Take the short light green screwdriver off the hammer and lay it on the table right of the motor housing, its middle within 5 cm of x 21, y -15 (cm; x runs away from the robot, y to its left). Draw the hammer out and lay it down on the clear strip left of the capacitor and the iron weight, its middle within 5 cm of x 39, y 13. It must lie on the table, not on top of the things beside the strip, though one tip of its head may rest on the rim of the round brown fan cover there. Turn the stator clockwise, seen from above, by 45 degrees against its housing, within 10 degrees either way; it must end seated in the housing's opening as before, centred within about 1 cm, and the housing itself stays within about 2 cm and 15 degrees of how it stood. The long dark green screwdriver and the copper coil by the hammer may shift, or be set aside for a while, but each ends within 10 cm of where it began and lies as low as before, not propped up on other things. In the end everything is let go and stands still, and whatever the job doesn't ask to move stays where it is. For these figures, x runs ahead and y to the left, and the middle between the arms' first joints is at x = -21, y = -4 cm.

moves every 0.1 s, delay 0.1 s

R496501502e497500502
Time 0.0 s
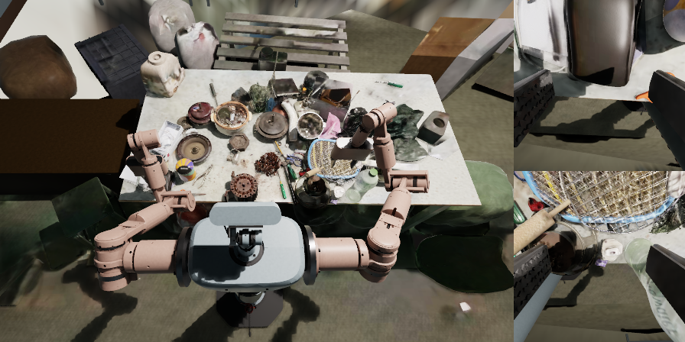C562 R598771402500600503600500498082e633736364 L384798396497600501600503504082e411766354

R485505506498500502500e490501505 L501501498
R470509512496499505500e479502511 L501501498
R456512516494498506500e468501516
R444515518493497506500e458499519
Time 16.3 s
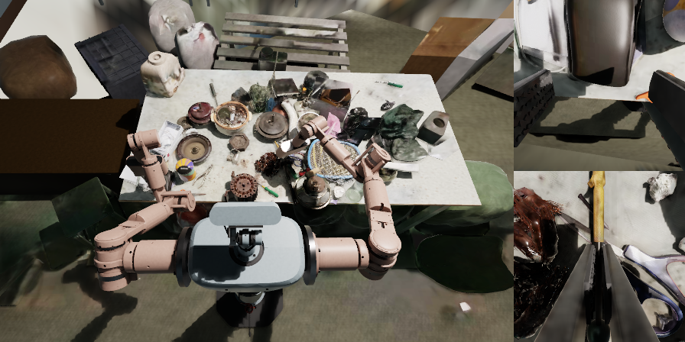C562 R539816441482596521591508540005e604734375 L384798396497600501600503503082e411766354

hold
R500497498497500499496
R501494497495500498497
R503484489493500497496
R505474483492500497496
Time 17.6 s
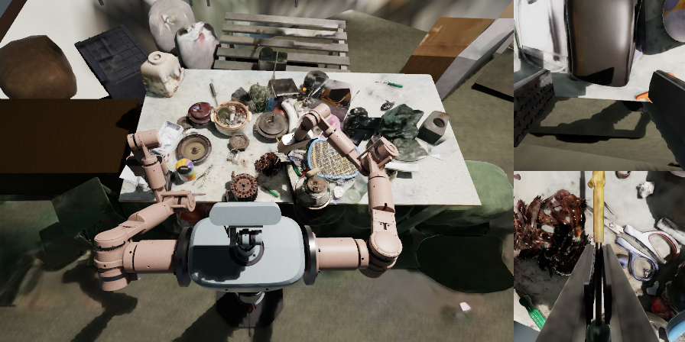C562 R540797435484598515591509540005e605724377 L384798396497600501600503503082e411766354

hold
R495501497500497500497e499501500
R482504488499489501496e492502501
R465508477497481502497e483505502
R452510468496475502497e473506502
R445509462496471503497e469507502
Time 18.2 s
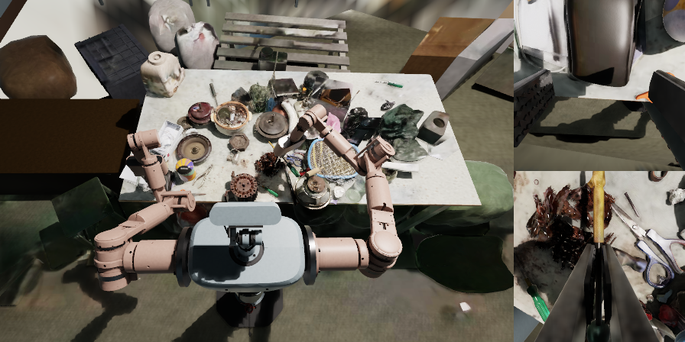C562 R531798429480597510582511557005e601725377 L384798396497600501600503503082e411766354

R444508458496470505497e468507501
R450506460496472505497e471506500
R460505467497478504497e476505499
R474502479498487503497e484503499
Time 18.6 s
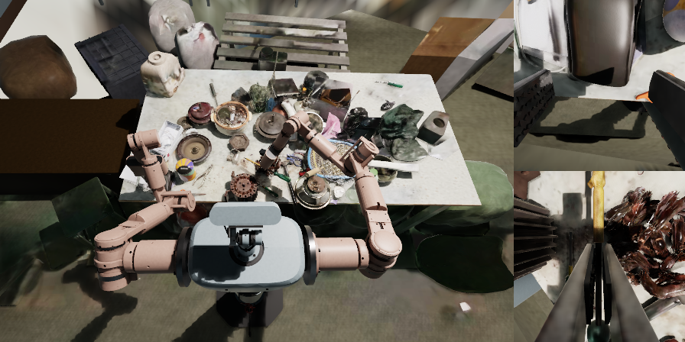C562 R510801414473596496551518584005e590727377 L384798396497600501600503503082e411766354

R489501491499495501497e494501500
R498500498
hold
hold
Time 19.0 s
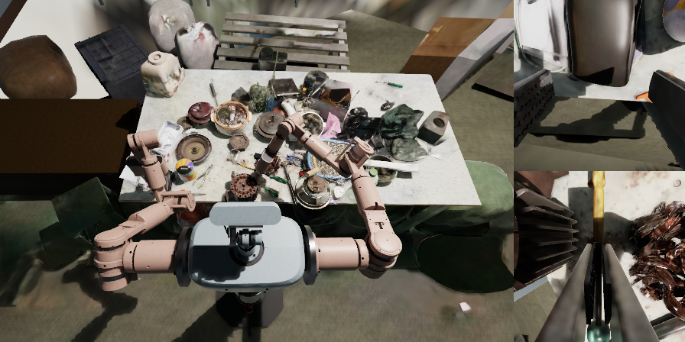C562 R506802410472596492544520588005e587728377 L384798396497600501600503503082e411766354

hold
R499506499
R499512499
R500510499
R500510499
R500513499
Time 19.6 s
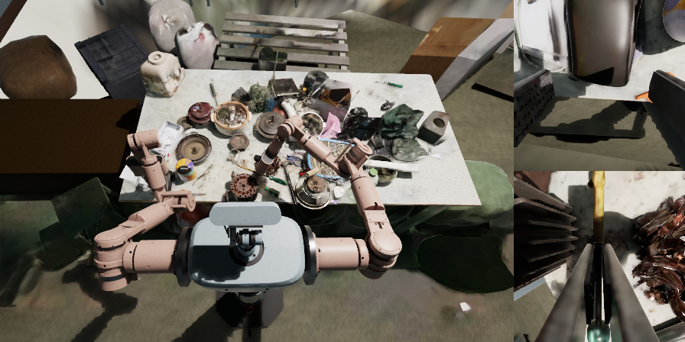C562 R506805409472596492544520588005e586730377 L384798396497600501600503503082e411766354

R500515499
R500515499
R499510499
R500511500
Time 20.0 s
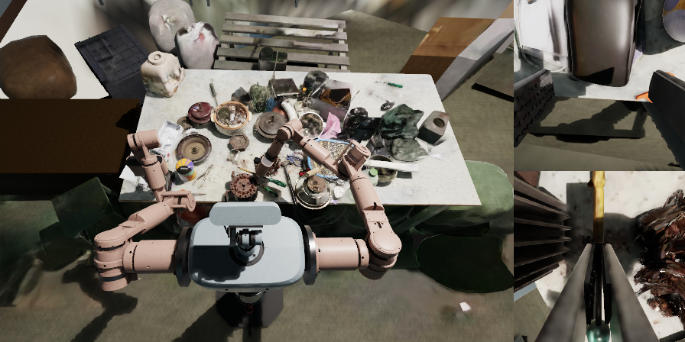C562 R506810409472596492544520588005e586732376 L384798396497600501600503503082e411766354

R500513500
R500515499
R499510499
R500508499
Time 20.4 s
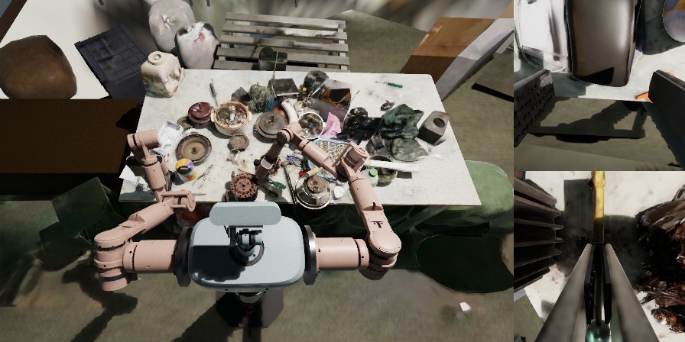C562 R506815409472596492544520588005e586735375 L384798396497600501600503503082e411766354

R500509499
R500506500500500500514
R500502500500500500514
R500500500500500500508
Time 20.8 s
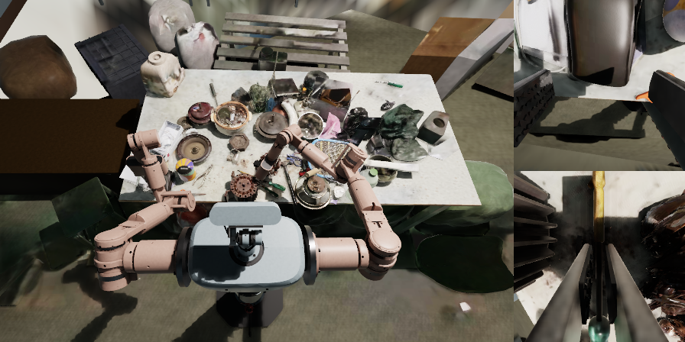C562 R506818409472596491544520588013e585736375 L384798396497600501600503503082e411766354

hold
hold
hold
R500492501
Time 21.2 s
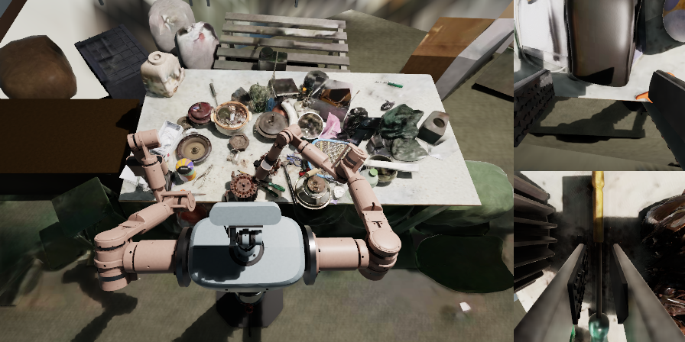C562 R506818409472596491544520588018e585736375 L384798396497600501600503503082e411766354

R501483501
R506471500502503499506
R513463499503506497506
R520462498504507496510
R523464496505509495508
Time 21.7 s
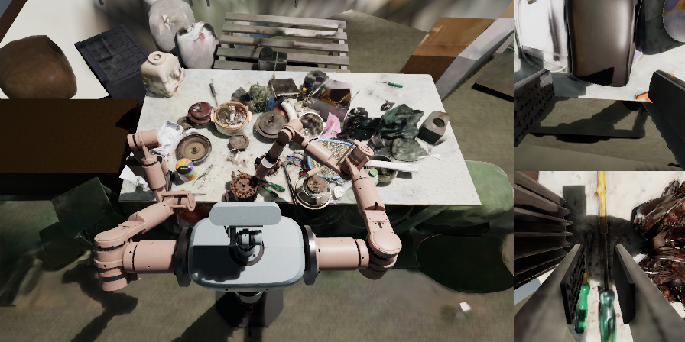C562 R507808408474596494548519586023e589732376 L384798396497600501600503503082e411766354

R518474497504507496506
R513481498503504497500
R507491499501502498500
R502497500
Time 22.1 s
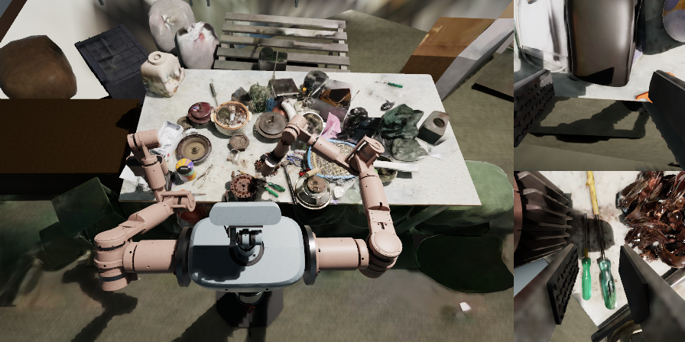C562 R515797406479598501558512581034e596725378 L384798396497600501600503503082e411766354

hold
hold
hold
R501500500500501500500e502499500
R502500500501503499500e503498500
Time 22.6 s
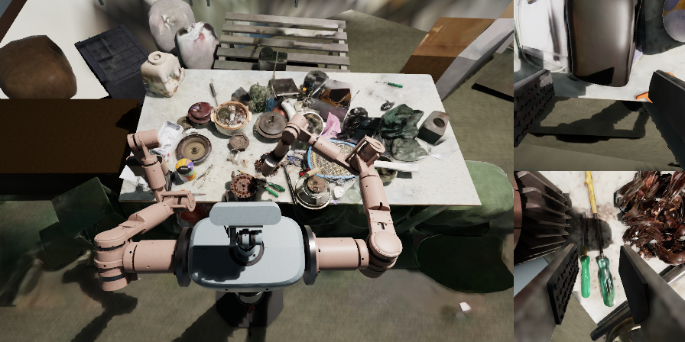C562 R515796406479598501558511580034e596724378 L384798396497600501600503503082e411766354

R504500498502504499500e505496500
R506501496503506499500e508494500
R509502495503508498500e509492500
R511503493503509497500e509490501
